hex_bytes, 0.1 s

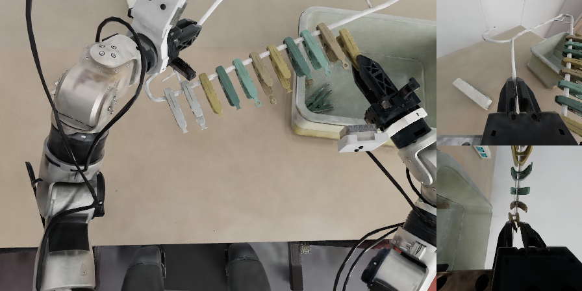R 227 483 244, -48 5 88, -13 -99 -1, 14. L -15 486 300, 56 50 66, 77 -3 -64, 6. Camera 701, 4 97 24, 100 -4 0

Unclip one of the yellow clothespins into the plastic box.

8028087D18017F8805741800800800800800800FFF
